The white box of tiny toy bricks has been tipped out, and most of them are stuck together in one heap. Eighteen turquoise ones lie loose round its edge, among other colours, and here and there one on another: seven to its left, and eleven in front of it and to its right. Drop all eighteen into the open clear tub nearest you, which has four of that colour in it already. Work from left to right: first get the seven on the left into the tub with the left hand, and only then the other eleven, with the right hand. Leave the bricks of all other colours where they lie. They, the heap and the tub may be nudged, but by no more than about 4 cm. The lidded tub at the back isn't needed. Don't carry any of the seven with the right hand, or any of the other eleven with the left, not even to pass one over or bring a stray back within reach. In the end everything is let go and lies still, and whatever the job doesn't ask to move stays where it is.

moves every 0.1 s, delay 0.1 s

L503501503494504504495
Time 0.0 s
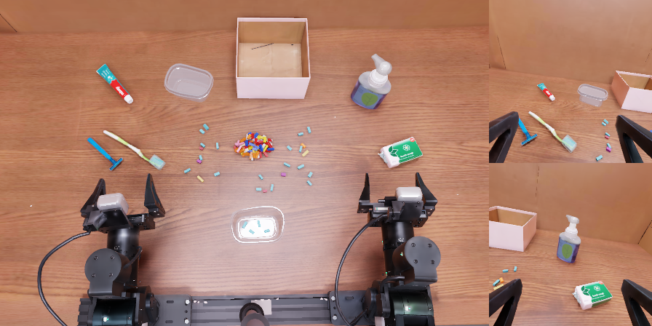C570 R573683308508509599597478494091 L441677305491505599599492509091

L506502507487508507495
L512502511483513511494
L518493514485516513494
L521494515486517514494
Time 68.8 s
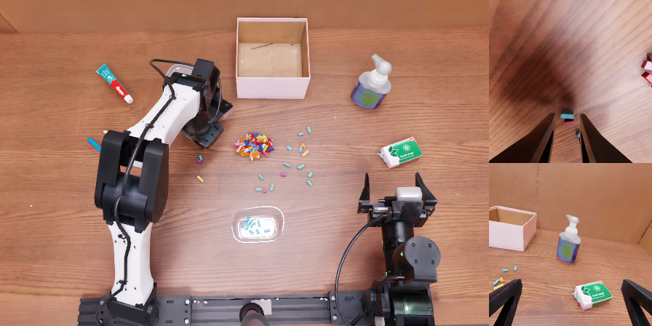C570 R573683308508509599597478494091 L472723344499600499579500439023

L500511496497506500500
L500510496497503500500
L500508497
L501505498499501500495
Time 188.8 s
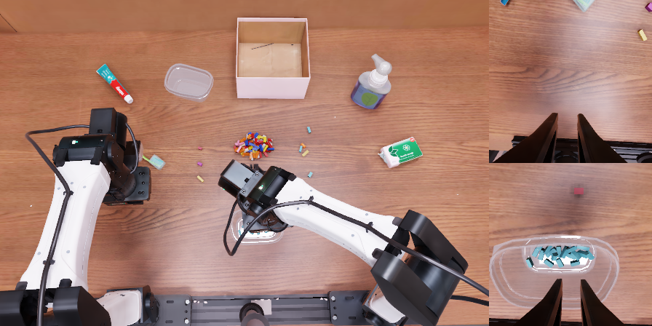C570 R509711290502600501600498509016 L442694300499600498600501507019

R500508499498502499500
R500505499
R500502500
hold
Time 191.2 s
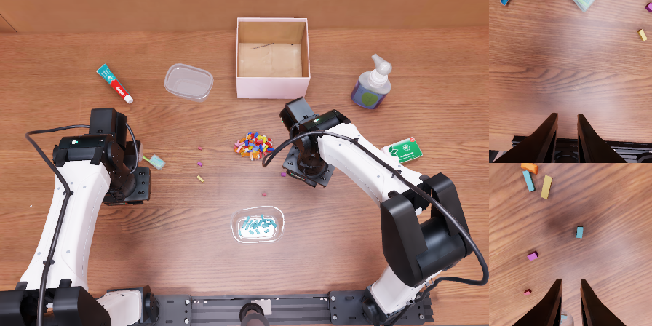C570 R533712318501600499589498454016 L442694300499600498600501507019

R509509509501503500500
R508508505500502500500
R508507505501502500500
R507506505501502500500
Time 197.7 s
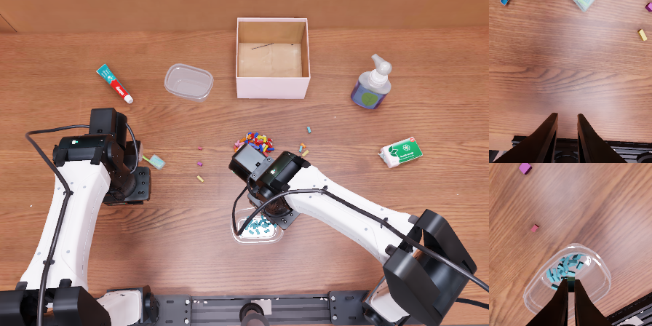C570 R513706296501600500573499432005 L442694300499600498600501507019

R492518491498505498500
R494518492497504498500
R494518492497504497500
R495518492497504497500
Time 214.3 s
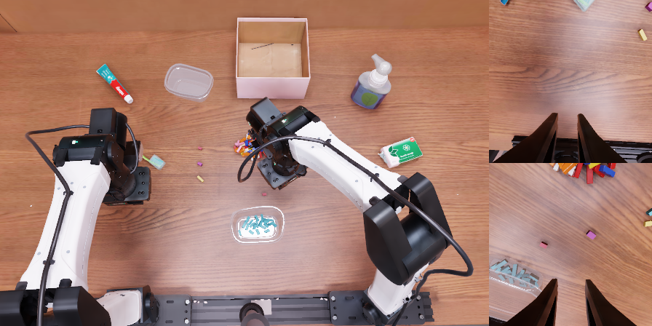C570 R520707315502600498581499558024 L442694300499600498600501507019

R512500531501469501500
R512501531501469501500
R512502532501469501500
R512504532501469501500
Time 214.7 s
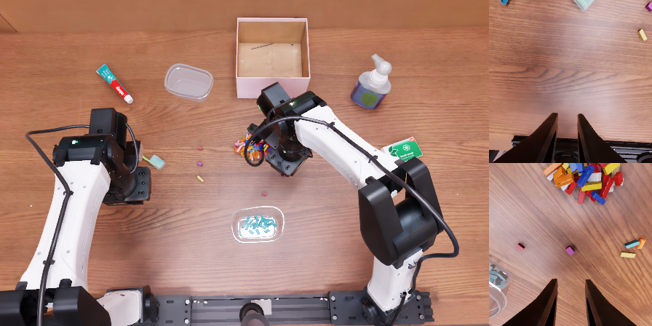C570 R525709323502600498561500579024 L442694300499600498600501507019

R512505531502469501500
R509502522502478501500
R508502521502480501500
R506501523503481501500
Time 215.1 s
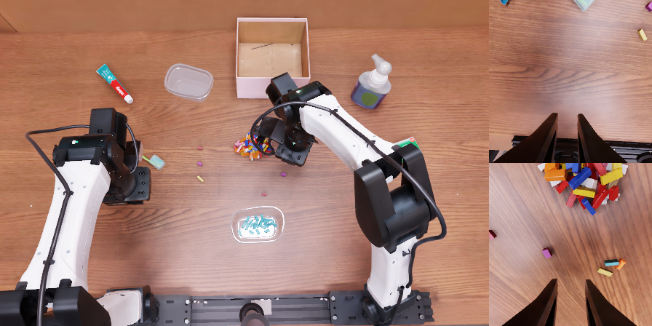C570 R529713329502600496538503592024 L442694300499600498600501507019

R507503524503482501500
R507501518502487501500
R505500516503489501500
R504499516504490502500
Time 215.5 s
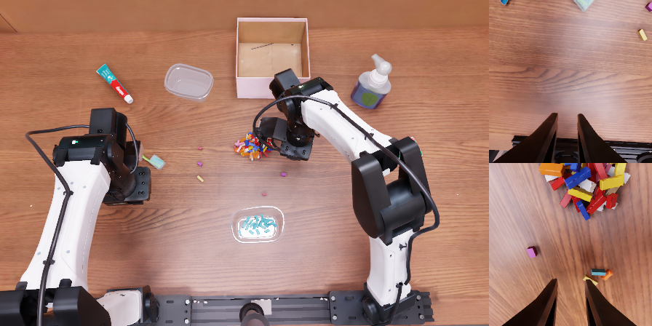C570 R530715333502600496523503597024 L442694300499600498600501507019

R505500516505491502500
R506502515504491501500
R507504511503491500500
R508506509502492500500
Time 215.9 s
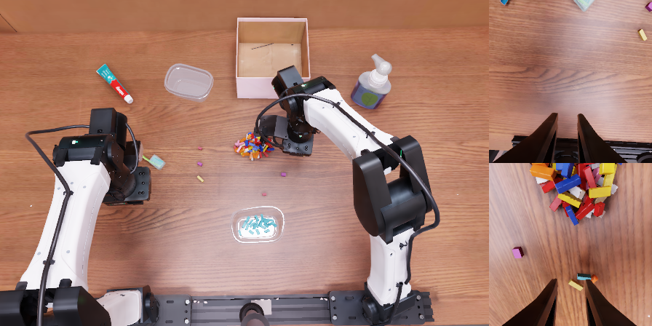C570 R530716337500600501513499599024 L442694300499600498600501507019

R508505507501494500500
R508504503500496499500
R507503502
R506502502
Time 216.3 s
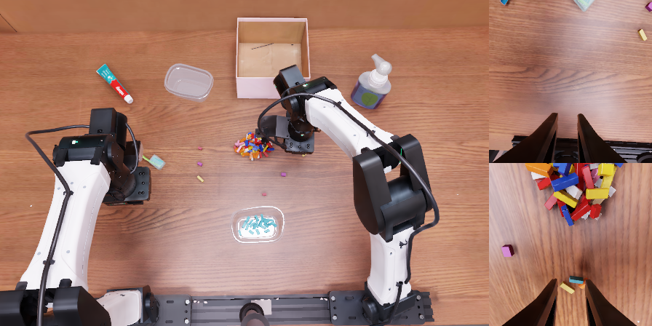C570 R531717338499600503506497600024 L442694300499600498600501507019

R506502502
R506502502
R505501502
R504501501
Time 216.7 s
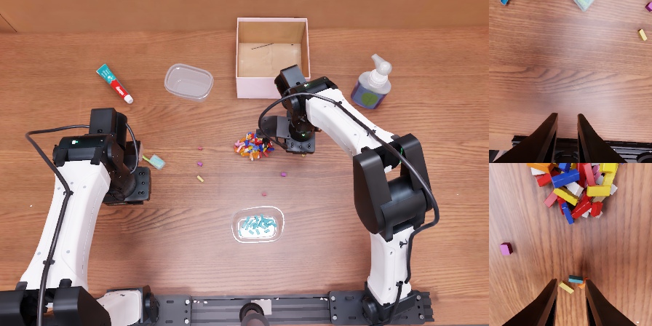C570 R532718338499600502506498600024 L442694300499600498600501507019

hold
hold
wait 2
R503506502499502500500
R507512505499503500500
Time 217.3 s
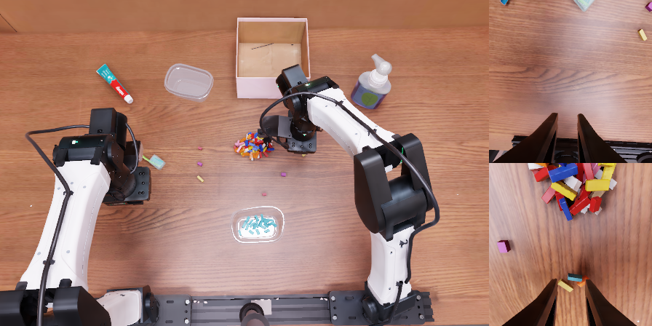C570 R532718339499600502506498600024 L442694300499600498600501507019

R506515503498503499500
R504514499497503499500
R501512497497502499500
R500511497497502499500
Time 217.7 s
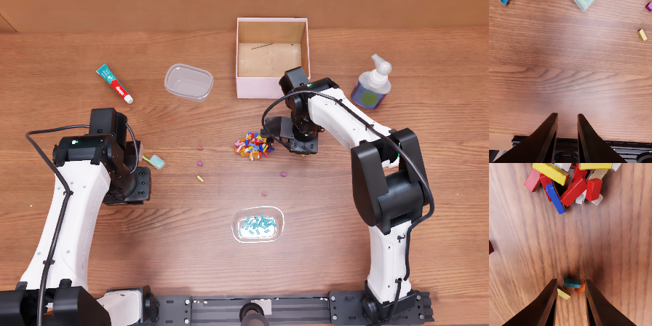C570 R534723339500600500508500600024 L442694300499600498600501507019

R500509497
R500507497
R500507497498501500495
R500507497498501499495
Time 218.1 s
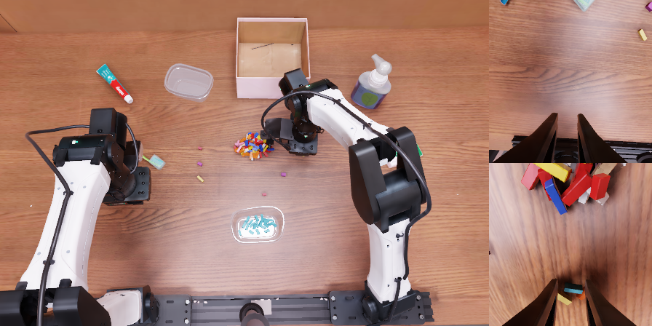C570 R534724339501600499508501600023 L442694300499600498600501507019

R500507496498501499494
R500507495497502499494
R500507495497502500494
R499507495497501500494
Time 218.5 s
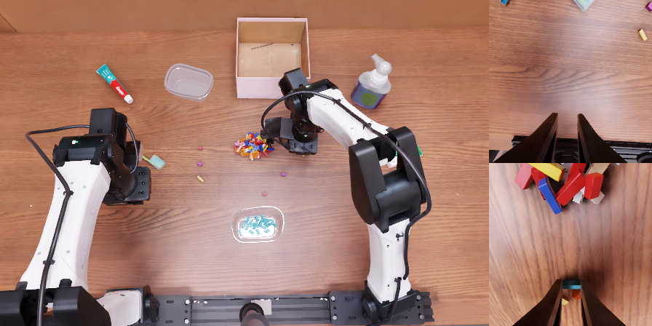C570 R535724340501600500508500600015 L442694300499600498600501507019

R499507495497501500495
R499507495497501500495
R499507496497501500507
R498500498499501501500
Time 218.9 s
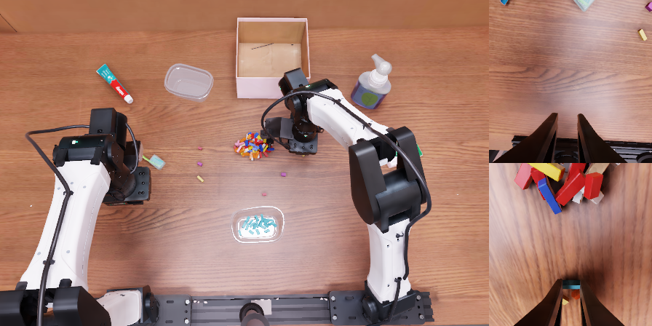C570 R535724340501600500508500600015 L442694300499600498600501507019

R498494500501501501500
R498486500502501502500
R497478500503501502500
R498468498504501503500
R499458496505501503500
R497459500507501504500
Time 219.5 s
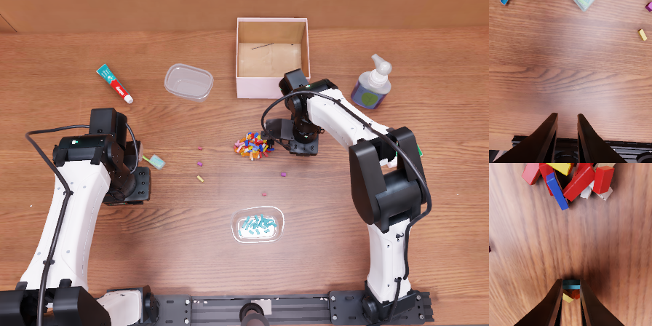C570 R535723338502600498509502600015 L442694300499600498600501507019

R495462506508501504500
R495470506507501504500
R496474505506501503500
R495475506506500503500
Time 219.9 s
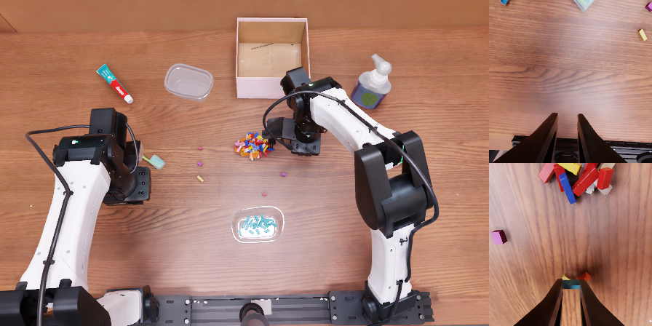C570 R536720337502600499509501600015 L442694300499600498600501507019

R495475506507500503500
R495476506506500503500
R496481505505500503500
R498490503503500502500
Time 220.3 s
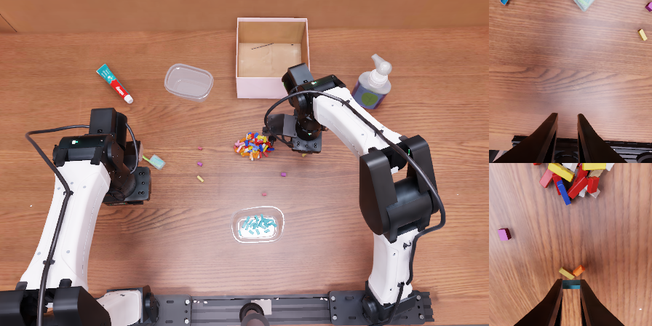C570 R535715338500600503509497600015 L442694300499600498600501507019

R498497502
R498499502
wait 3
R494493489499503500500
R488485478499505500500
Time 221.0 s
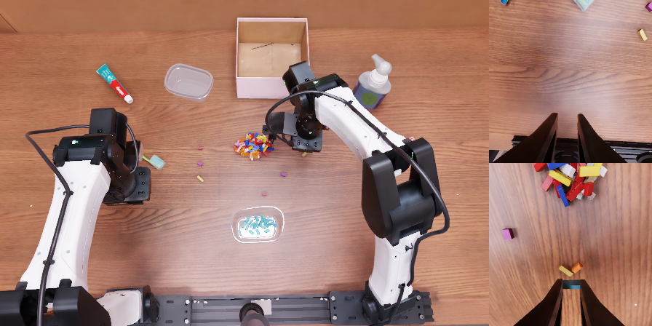C570 R535714338499600504510496599015 L442694300499600498600501507019

R483482467499507500500
R481485459499507500500
R484493459497507499500
R486498458496508498500
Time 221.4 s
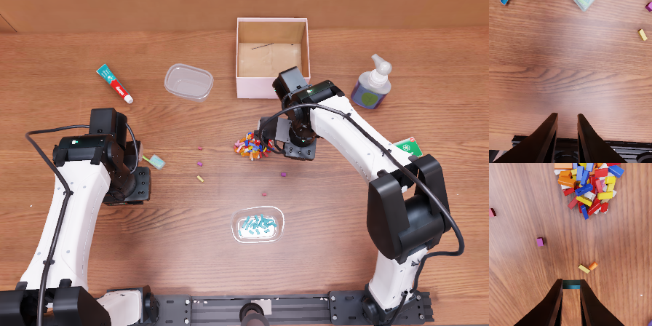C570 R529706330498600506514494599015 L442694300499600498600501507019

R485501457496508498500
R486501457496508498500
R486502457496508498500
R487504457497509498500
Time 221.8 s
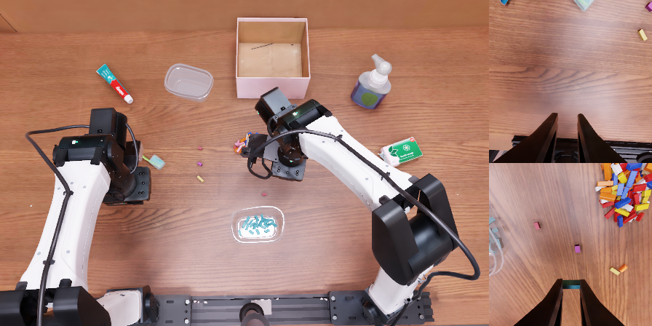C570 R522704318498600504520496598015 L442694300499600498600501507019

R487506458496509498500
R487509458497509498500
R487512460497509498500
R489513461497509497500
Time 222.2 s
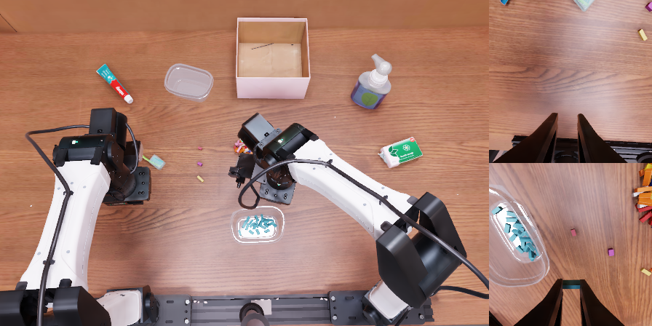C570 R517704305499600502525498597015 L442694300499600498600501507019

R493511474498507498500
R495514480498507498500
R497516484499506498500
R497518483499505498500
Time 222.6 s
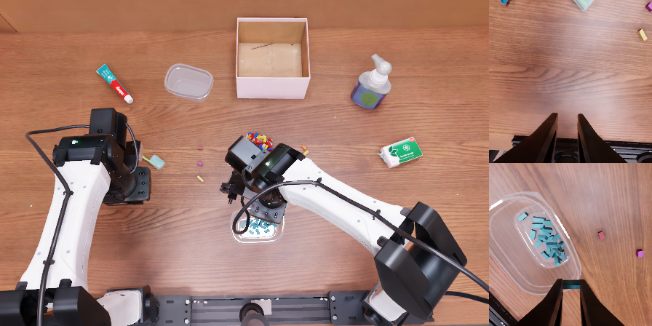C570 R513706297500600501531499595015 L442694300499600498600501507019

R499517485498504498500
R500515487498503498500
R501514489499502498500
R501514488499502498500
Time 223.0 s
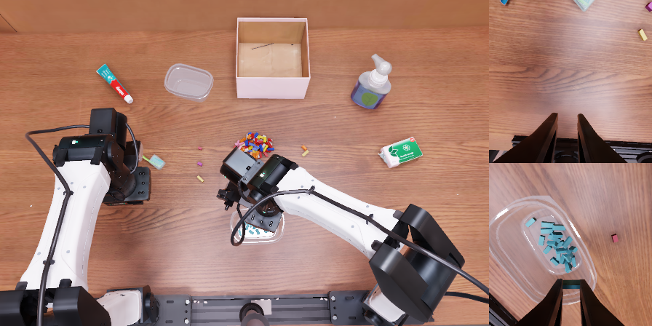C570 R511709293500600501534499594015 L442694300499600498600501507019

R501513489498502497500
R501513489498501498500
R501512491
R503512492499500497514
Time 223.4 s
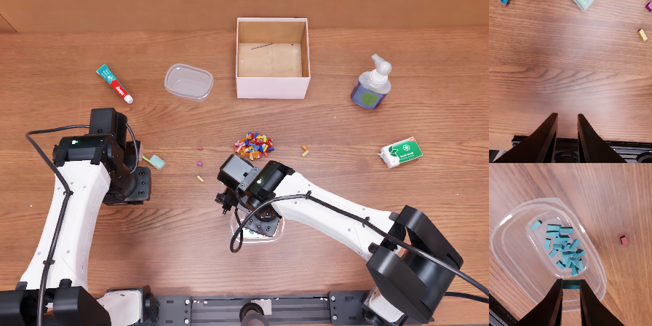C570 R510710291500600501536499593015 L442694300499600498600501507019

R504510494499500497511
R504510494499500497505
R505510495499500497500
R505509495499500497500
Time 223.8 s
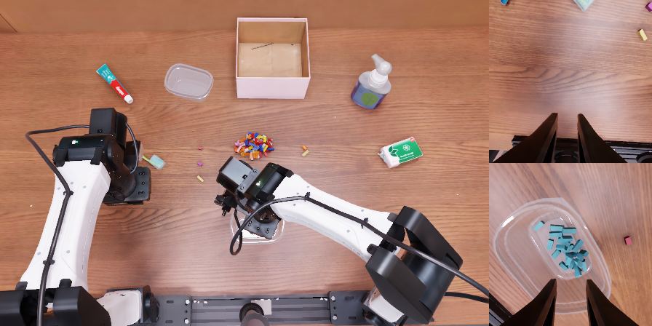C570 R510711291500600501536500593026 L442694300499600498600501507019

R504507497
R502505499
R502505500
R502505500
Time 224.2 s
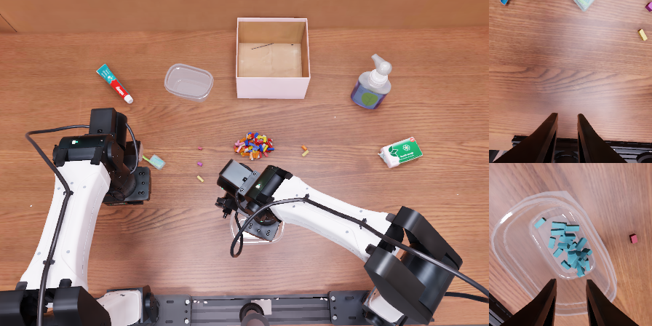C570 R510712290501600500536500593026 L442694300499600498600501507019

R502504500
R501503500
R501502500
hold
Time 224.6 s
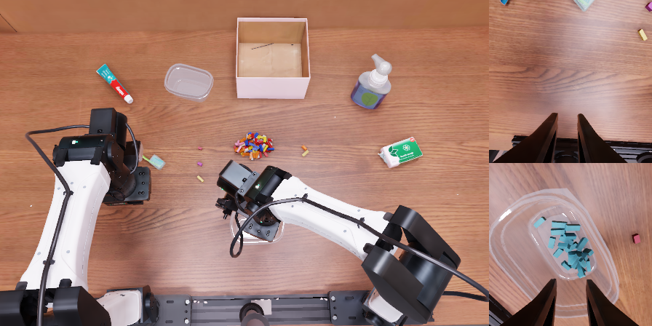C570 R511713289501600499536500593026 L442694300499600498600501507019

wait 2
R504491501500508500500
R507483502500516500500
R517471506501522501500
R522460512503526503500
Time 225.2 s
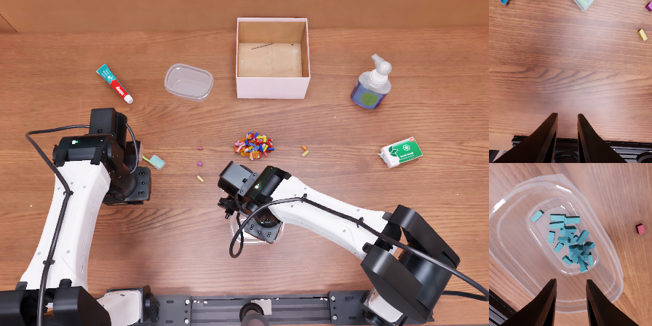C570 R513713288505600497543501590026 L442694300499600498600501507019

R527457518505526505500
R529461520506523505500
R529468518505519504500
R533473517504518504500
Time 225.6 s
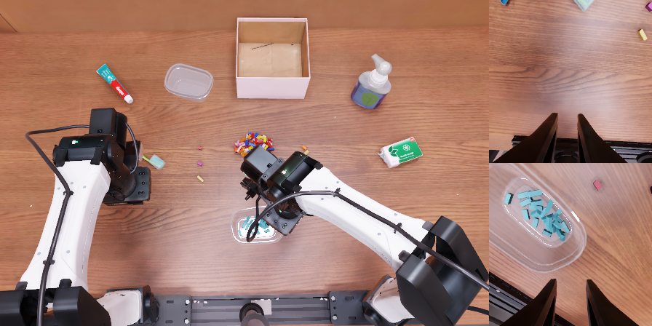C570 R523704291505600496565500576026 L442694300499600498600501507019

R536476516504518503500
R536478513503517503500
R538482511503516502500
R539486510502516502500
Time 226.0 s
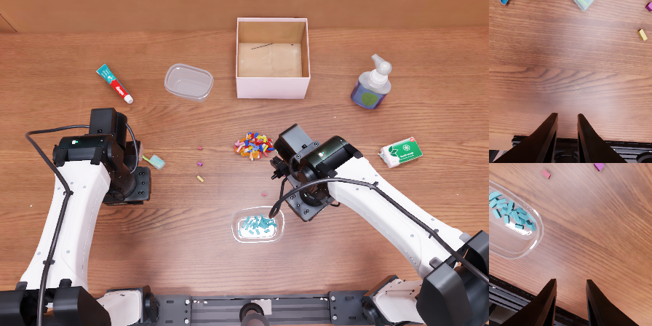C570 R534698296503600498579499562026 L442694300499600498600501507019

R538488508502515501500
R527490504502510501500
R522491503502507501500
R521492502502506501500
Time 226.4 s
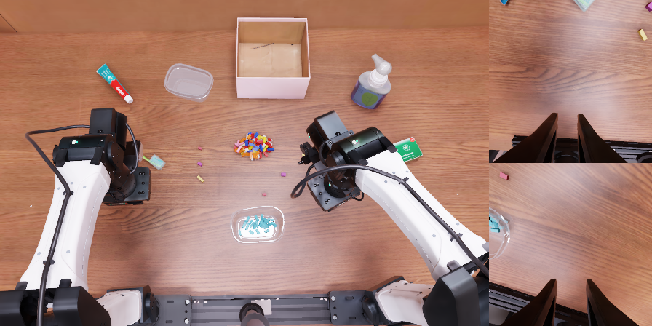C570 R544696300502600498588499548026 L442694300499600498600501507019

R521492502502506501500
R519492501502504501500
R516492501502503501500
R514493500501502501500
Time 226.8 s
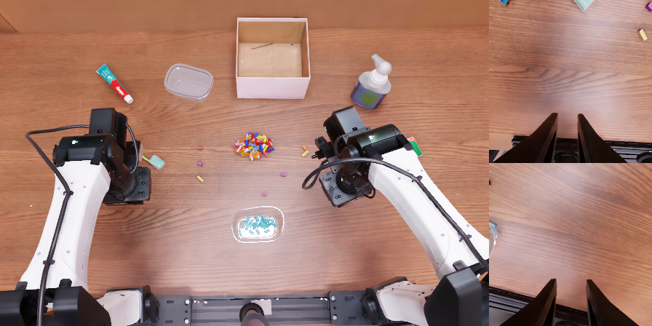C570 R550696301502600498592499540026 L442694300499600498600501507019

R512493500501502501500
R511493500502502501500
R511493500
R510493500502501501500
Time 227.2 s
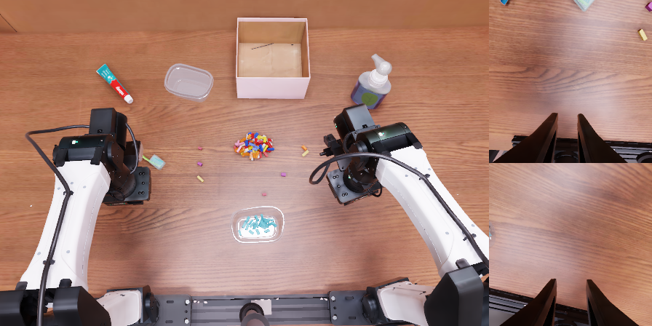C570 R553696302502600497593499536026 L442694300499600498600501507019

R507493499
R505492499
R504493498
R503493498
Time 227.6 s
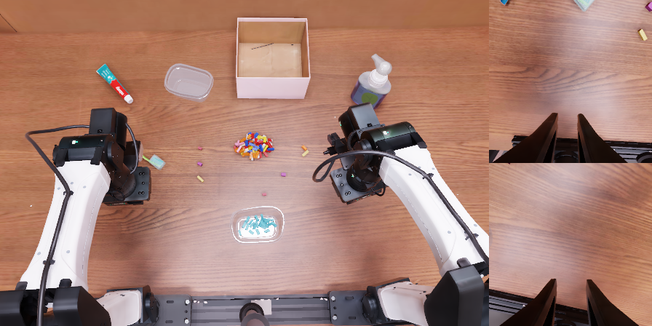C570 R554696302502600497594499535026 L442694300499600498600501507019

R503493498
R503493498
R502494499
R501496499
hold
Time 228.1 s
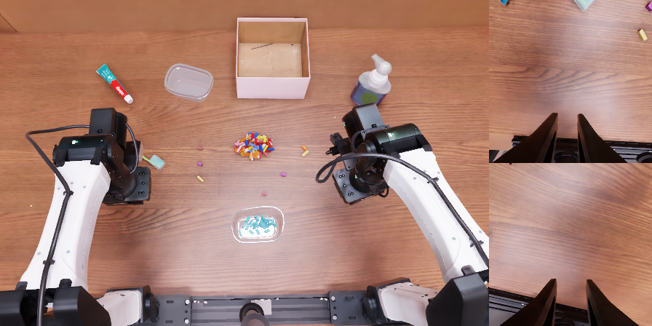C570 R555694302501600499593499536026 L442694300499600498600501507019

hold
hold
hold
hold
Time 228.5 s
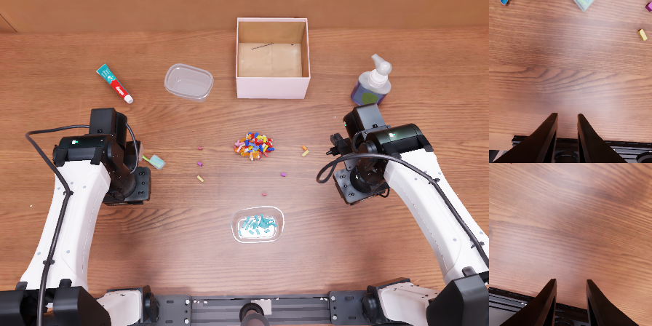C570 R555694302501600499593499536026 L442694300499600498600501507019

hold
hold
hold
hold
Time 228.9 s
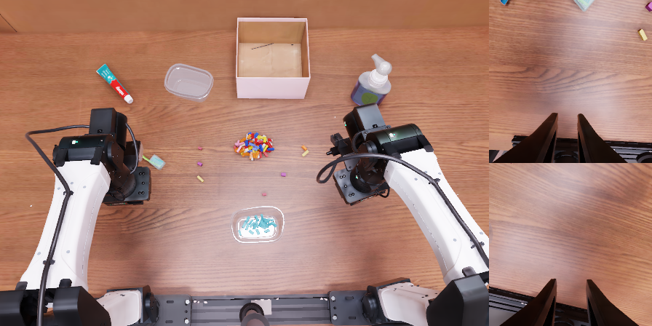C570 R555694302501600499593499536026 L442694300499600498600501507019

hold
hold
hold
hold
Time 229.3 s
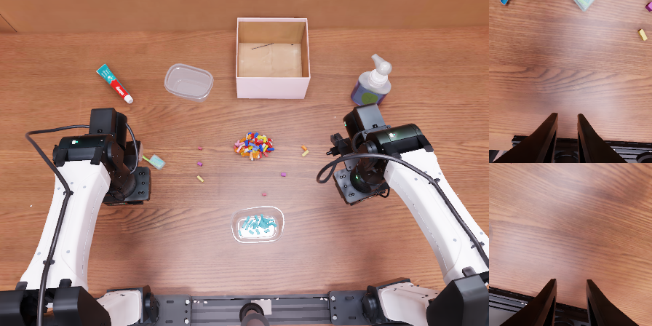C570 R555694302501600499593499536026 L442694300499600498600501507019

hold
hold
hold
hold
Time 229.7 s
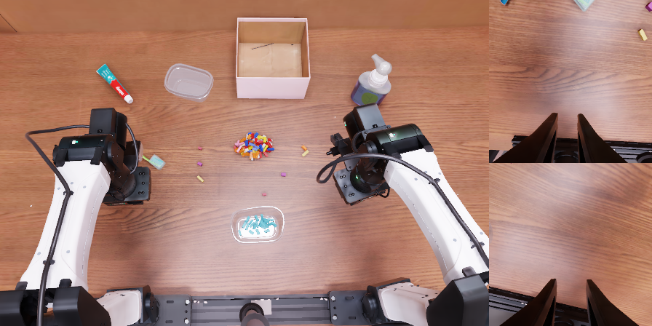C570 R555694302501600499593499536026 L442694300499600498600501507019

done
